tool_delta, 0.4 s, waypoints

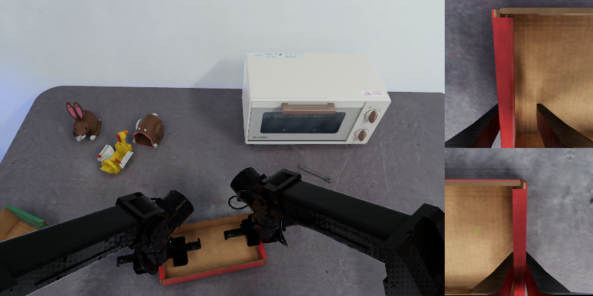R 90 713 279, -3 100 3, 98 3 20, 8. L -124 715 221, 2 100 -1, 98 -2 19, 33. Camera 739, 1 79 62, 100 -1 0

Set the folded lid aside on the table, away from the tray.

R491503500498496499492 L502497486501502499501
